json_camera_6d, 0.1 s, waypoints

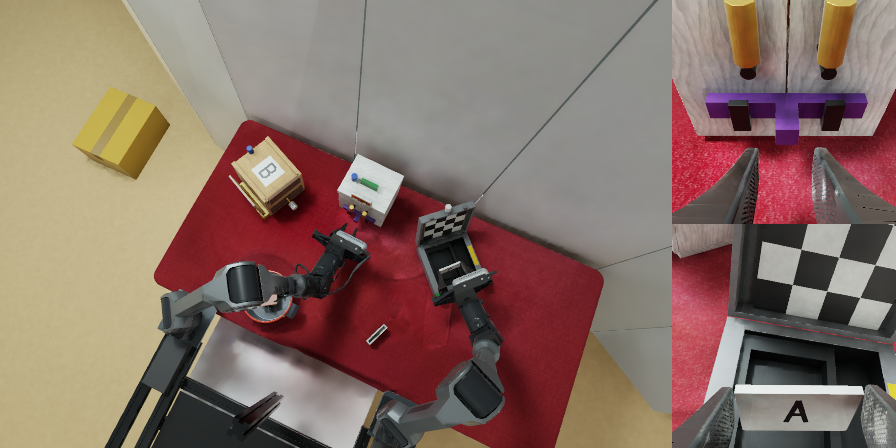R 321 129 1206, -19 -66 73, 91 -40 -13, 61. L 40 16 1267, 42 -66 62, 89 45 -13, 26. Camera 1290, -1 -27 -96
{"right": {"position": [0.321, 0.129, 1.206], "rotation": [-0.372, -0.636, -0.676, 0.909, -0.398, -0.126], "gripper": 0.061}, "left": {"position": [0.040, 0.016, 1.267], "rotation": [0.191, -0.605, -0.773, 0.886, 0.446, -0.130], "gripper": 0.026}}

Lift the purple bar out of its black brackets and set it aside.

{"right": {"position": [0.344, 0.156, 1.203], "rotation": [-0.243, -0.626, -0.741, 0.937, -0.349, -0.012], "gripper": 0.047}, "left": {"position": [0.041, 0.017, 1.267], "rotation": [0.196, -0.603, -0.773, 0.882, 0.453, -0.130], "gripper": 0.027}}
